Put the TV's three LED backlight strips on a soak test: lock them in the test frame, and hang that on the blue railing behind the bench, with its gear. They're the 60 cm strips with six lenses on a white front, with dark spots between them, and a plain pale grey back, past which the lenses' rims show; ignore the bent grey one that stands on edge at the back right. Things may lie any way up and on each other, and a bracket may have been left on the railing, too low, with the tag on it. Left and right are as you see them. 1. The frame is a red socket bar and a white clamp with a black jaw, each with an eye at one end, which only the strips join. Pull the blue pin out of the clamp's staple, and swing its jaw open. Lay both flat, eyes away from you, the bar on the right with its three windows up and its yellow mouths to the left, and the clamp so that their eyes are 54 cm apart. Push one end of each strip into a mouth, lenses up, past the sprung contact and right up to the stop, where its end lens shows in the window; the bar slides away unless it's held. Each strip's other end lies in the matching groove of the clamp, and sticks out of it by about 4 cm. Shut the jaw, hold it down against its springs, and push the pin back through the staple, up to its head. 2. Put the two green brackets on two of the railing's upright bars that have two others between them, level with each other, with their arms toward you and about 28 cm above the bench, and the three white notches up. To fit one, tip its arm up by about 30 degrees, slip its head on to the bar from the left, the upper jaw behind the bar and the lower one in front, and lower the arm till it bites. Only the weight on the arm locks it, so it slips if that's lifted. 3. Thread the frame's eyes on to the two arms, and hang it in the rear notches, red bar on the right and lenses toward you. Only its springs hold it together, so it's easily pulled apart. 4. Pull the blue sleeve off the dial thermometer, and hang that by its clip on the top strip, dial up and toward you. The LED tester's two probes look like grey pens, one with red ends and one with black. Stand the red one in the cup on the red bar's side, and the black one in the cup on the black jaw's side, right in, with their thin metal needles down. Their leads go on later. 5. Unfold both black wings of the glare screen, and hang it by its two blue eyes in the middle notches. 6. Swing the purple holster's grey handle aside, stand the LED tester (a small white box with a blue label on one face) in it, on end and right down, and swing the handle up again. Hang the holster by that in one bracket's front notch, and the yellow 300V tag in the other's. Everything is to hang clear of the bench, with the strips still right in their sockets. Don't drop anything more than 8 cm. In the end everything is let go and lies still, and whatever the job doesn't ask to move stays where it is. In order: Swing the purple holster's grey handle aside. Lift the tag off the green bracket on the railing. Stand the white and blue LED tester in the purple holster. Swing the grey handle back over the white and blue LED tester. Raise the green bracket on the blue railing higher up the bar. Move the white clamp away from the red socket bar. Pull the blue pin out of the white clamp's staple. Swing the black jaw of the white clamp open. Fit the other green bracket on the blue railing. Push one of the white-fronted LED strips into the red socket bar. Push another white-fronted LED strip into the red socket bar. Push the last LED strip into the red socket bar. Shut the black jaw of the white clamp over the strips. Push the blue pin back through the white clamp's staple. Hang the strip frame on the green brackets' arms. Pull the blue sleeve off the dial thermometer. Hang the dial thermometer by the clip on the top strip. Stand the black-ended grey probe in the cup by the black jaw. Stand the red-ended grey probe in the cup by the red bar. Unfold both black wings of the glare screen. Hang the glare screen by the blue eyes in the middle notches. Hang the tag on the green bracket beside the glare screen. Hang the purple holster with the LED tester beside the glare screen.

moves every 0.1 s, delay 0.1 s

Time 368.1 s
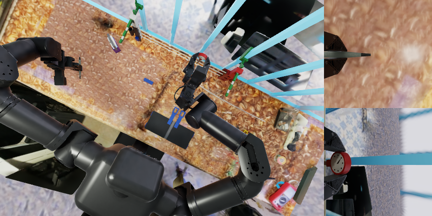C591 R545694305540543581590501456044e572632195 L369750302500600500400500499011e373615263

R501503499
R501502499
R500502499
R500503499
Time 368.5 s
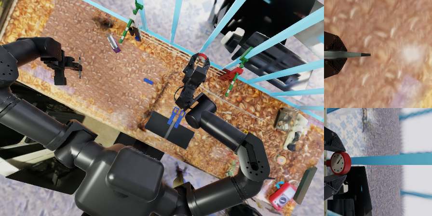C591 R546694305540543581590501456044e572632195 L369750302500600500400500499011e373615263

R500503499
R501503499
R501502499
R501502499
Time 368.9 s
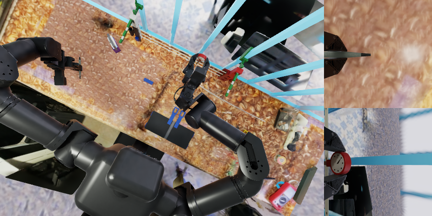C591 R545695305540543581590501456044e572633196 L369750302500600500400500499011e373615263

R500503499
R500503499
R500504498
R501503498
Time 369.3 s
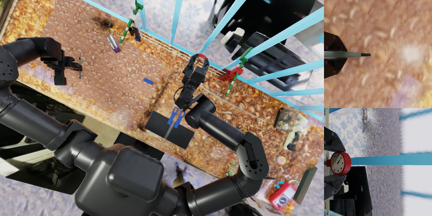C591 R545696305540543581590501456044e572633196 L369750302500600500400500499011e373615263

R500503499
R500503499
R500504499
R501504499
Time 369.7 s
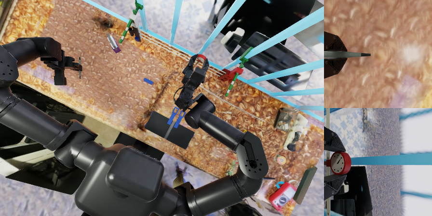C591 R545697305540543581590501456044e572634196 L369750302500600500400500499011e373615263

R501504499
R500504499
R500504498
R500500500
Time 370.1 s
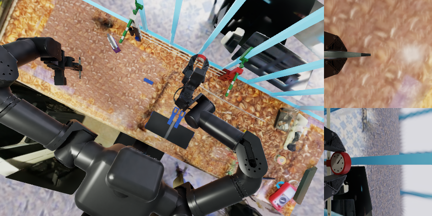C591 R545697305540542581590502455044e572634196 L369750302500600500400500499011e373615263

hold
hold
hold
hold
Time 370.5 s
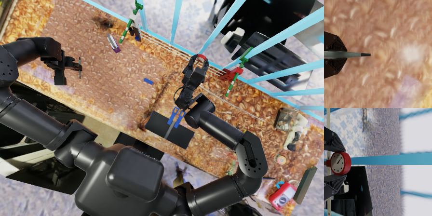C591 R545697305540543581589501455044e572634196 L369750302500600500400500499011e373615263

R500501500501500500518
R500500500501500500518
R500501499500500500516
R501501499500500500507
hold
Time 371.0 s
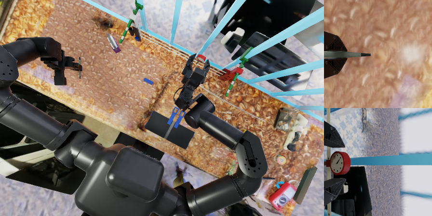C591 R545697305540542582590502456060e572634196 L369750302500600500400500499011e373615263

hold
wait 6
R499500500 L502495502500499499490
L504489503500497497490
R499499499 L505485504500497497490
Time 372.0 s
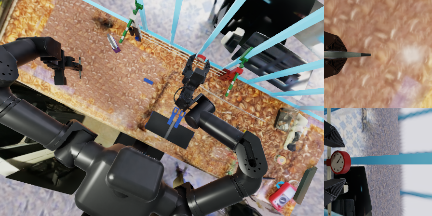C591 R545697305540542582590502456060e572634196 L370748302502600500400502497011e374614262

L504485504501497497490
L505485504501497497490
L505485502500496497490
R500498499 L506485503500496496490
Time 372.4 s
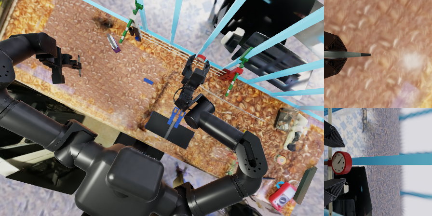C591 R545697305540542582590502456060e572634196 L372743303507600500401507492011e374611261

L502490503
L503491504500497498490
L507490504499496496490
R500498500 L508488506500495495490
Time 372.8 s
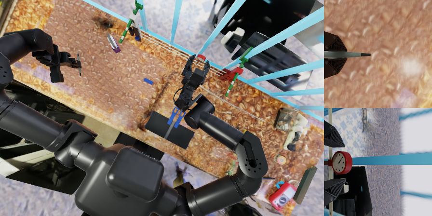C591 R545697304540542582590502456060e572634196 L374739304510599500401510488011e374610260

R500499499 L508488506500495495490
R499499499 L508487504500495495490
L506490504500496496490
R499499499 L506491504499496496490
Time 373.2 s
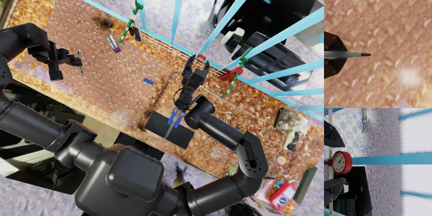C591 R545697304540542582590502456060e572634196 L377734307518598501404518481011e374609260

L508490505499495495490
L509490505499495495490
R500499499 L509490505499495495490
L509490505499495494490
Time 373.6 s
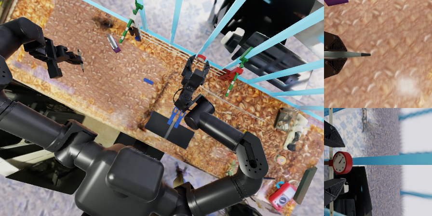C591 R545697304540542582590502456060e572634196 L381730309525597501407524473011e374610260

R499499499 L509490505499494494490
L509490505498494494490
R499499499 L508490504498495495490
L509491505499495495490
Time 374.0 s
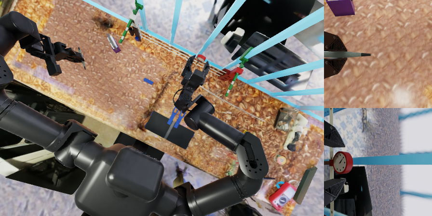C591 R544697303540542582590502456060e572634196 L385726311533594502412532465011e374611260

R500499499 L509492504499495495490
R500499499 L508492504498495494490
R499499499 L508492504497494494490
L509492505497494494490
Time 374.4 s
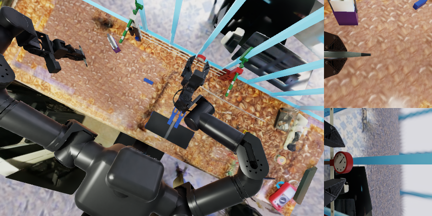C591 R544696303540542582590502456060e572633195 L389722313541591502418538458011e374612261

R499499499 L509492505497495495490
L507494504498496495490
R500499499 L507494503498496495490e496507501
R500499499 L509493504497495494490
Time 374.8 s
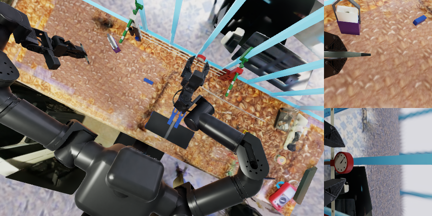C591 R544696302540542582590502456060e572633195 L393719315548588502424543451011e374615263

R499499499 L510491505497495494490
L509492504497495495490
R499500499 L507494503497496496490
R499499499 L506495503497496496490
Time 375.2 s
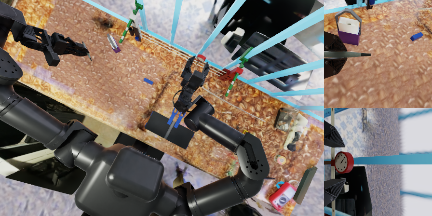C591 R544696302540542582590502456060e573633195 L397715317555584503432547444011e374617264

L508494504497495495490e498509502
R500499499 L508494503496495494490e497510502
L509493503496495493490
R499500499 L506496502496496496490
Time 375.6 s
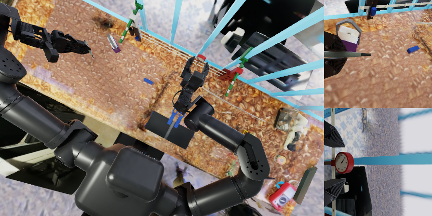C591 R544696302540542582590502456060e573633195 L402711320562578504441551437011e374620266

R499500499 L505497501496497496490
R499499499 L507494503496496495490e495508499
R499499499 L508495503496495495490e492507497
R500499499 L511492504496495493490
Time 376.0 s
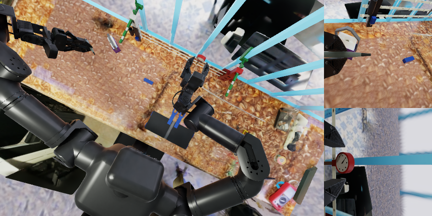C591 R543695301540542582590502456060e573633195 L405709321566575504447551432011e374623267

L509493503497497495490
R500499499e498495501 L506498501496497496490e493505496
R499500499e497494502 L509494503495496495490e489505493
R498500499 L513490505496496492490
